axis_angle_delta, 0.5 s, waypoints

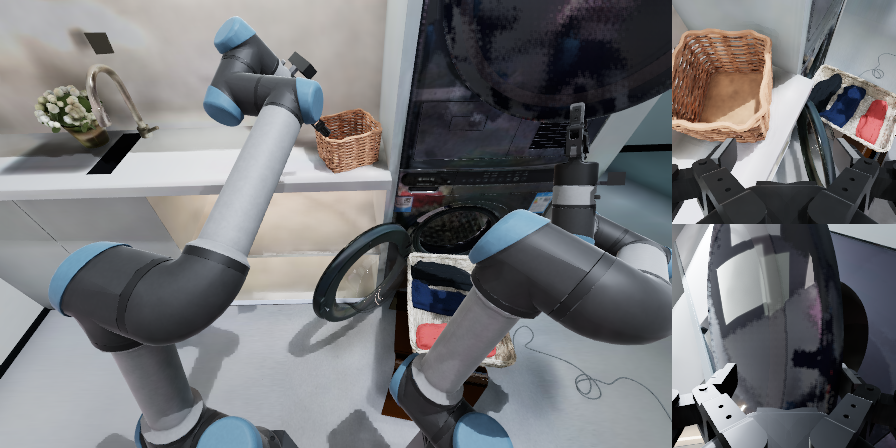R 515 -487 409, 64 0 77, 58 -66 -48, 85. L 652 66 322, 26 -52 -81, -90 -44 0, 85. Camera -90 12 723, 69 2 -72, 0 -100 -3

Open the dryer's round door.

right position: -10.0 11.1 -0.5; rotation: -0.05 -0.06 -1.00 23.0; gripper: 8.5
left position: 0.0 0.0 0.0; rotation: 0.09 0.64 0.77 0.1; gripper: 8.5
